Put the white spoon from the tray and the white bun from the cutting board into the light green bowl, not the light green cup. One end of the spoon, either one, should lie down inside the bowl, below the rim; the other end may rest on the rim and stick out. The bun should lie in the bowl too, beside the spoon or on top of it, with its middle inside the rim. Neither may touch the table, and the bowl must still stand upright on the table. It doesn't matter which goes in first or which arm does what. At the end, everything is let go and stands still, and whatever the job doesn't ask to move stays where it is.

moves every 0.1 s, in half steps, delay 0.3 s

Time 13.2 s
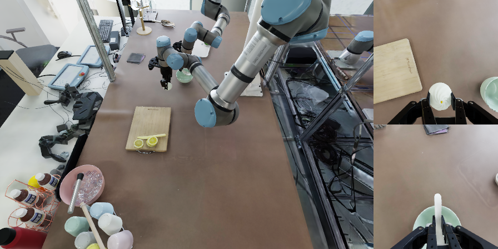C556 R494739537475595516553500585014 L474727479500600500532500595049

R500524500507500510490
R500514500
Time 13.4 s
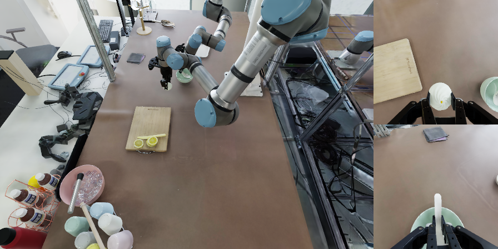C556 R494742537468592520553500585014 L474727479500600500532500595049

R500508500
hold
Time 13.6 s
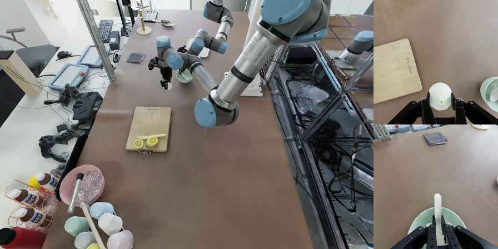C556 R494746538462589524553500585014 L474727479500600500532500595049

hold
hold
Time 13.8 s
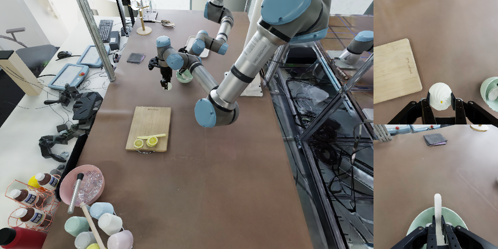C556 R494747538461588525553500585014 L474727479500600500532500595049

hold
hold
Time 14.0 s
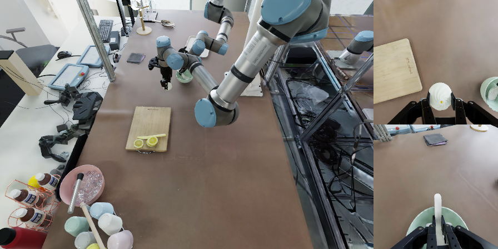C556 R494747538460588525553500585014 L474727479500600500532500595049

R500500500500500500514
R500502500500500500514
R500502500500500500514
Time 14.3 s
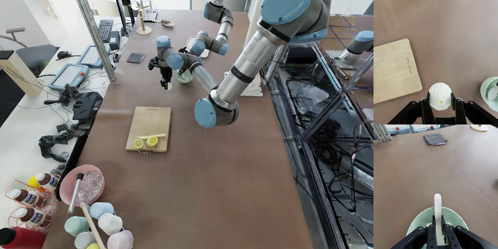C556 R494747538460588525553500585014 L474727479500600500532500595049

R500502500500500500514
R500490500500500500513
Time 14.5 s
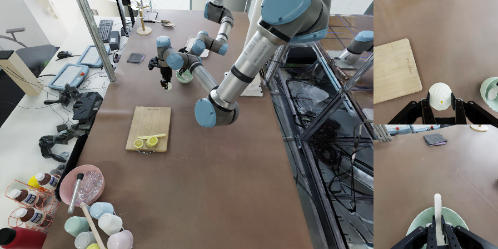C556 R494747538460588525553500585014 L474727479500600500532500595049

R500478500
R500448500496500496500 L508500514
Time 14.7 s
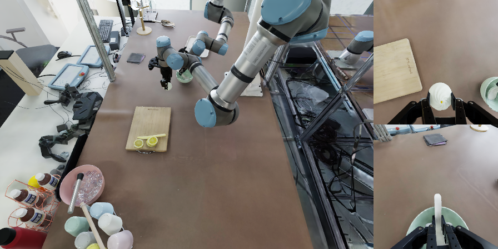C556 R494747538460588525553500585015 L474727479500600500532500595049

R500420500495500491500 L517502530
R499386517491500487500 L535504558
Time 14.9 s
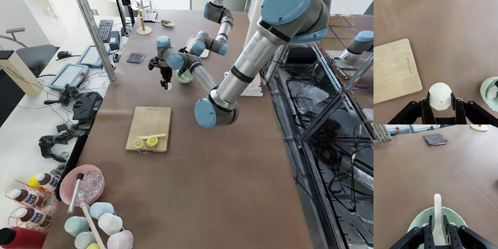C556 R494747538460588525553500585028 L474727479500600500532500595049

R502360534488500481500 L551506584
R507362581485500478521 L570508613
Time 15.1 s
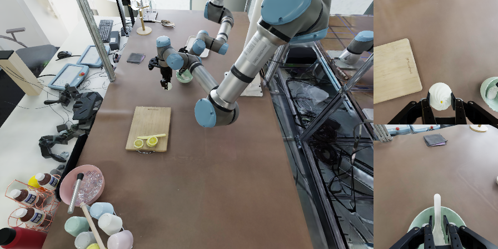C556 R494746537460588525553500585028 L474727479500600500532500595049

R513372625485500475521 L585510637
R518402666485500475540 L595512655
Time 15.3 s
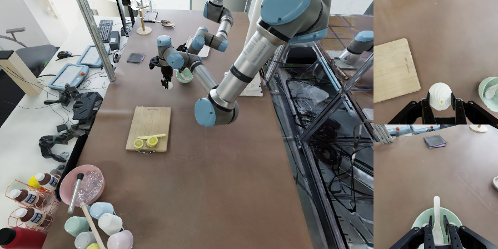C556 R494739538463590523553500585028 L476727482500600500531500595049

R522428693484500474540 L602514665
R523448709484500474540 L605514668
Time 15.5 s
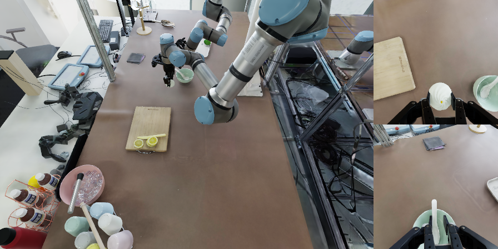C556 R494731541467592521553500585028 L480727488500600500531500595049

R524462719484500474539 L605514668
R524468722482500475529 L595512652
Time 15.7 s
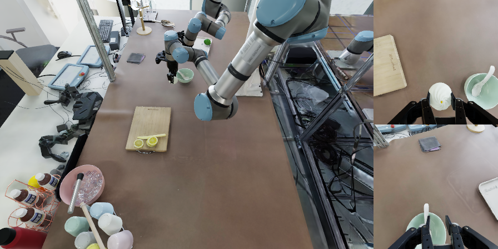C556 R495724550472594518553500585044 L485728497500600500531500595049

R525470723482500475520 L587512637
R524472705482500475514 L570510610
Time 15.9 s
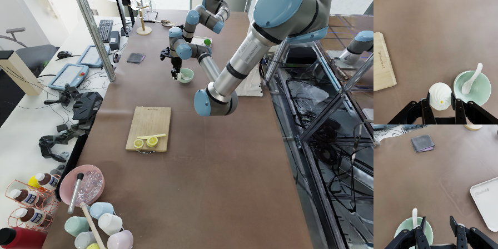C556 R496721563477596515553500585064 L491729507500600500531500595049

R522474688482500475500 L558508588
R519478655484500474500 L539506559
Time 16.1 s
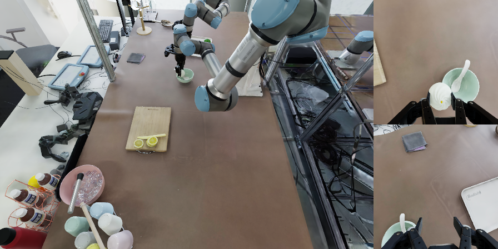C556 R497719576483598511553500585079 L497729517500600500531500595049

R517482627484500474500 L526504536
R511488585488500481500 L513502520
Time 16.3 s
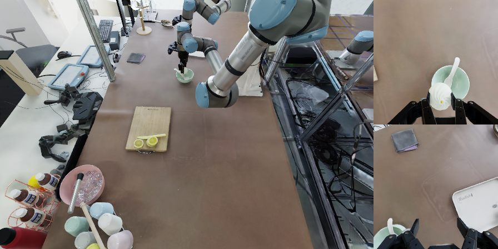C556 R499718586486599509553500585088 L500730523500600500531500595049

R507490554492500488500 L510502510
R503494530495500494500 L505502506
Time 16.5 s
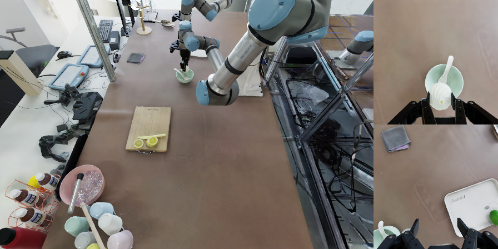C556 R500717597492600505553500585088 L503730527500600500531500595049

R502498517 L504502504
R501498510 L503500503
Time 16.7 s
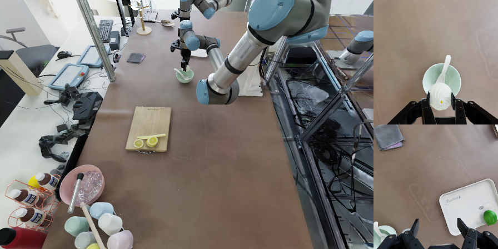C556 R501716604498600502553500585088 L504730529500600500531500595049

R501500507
R500500506
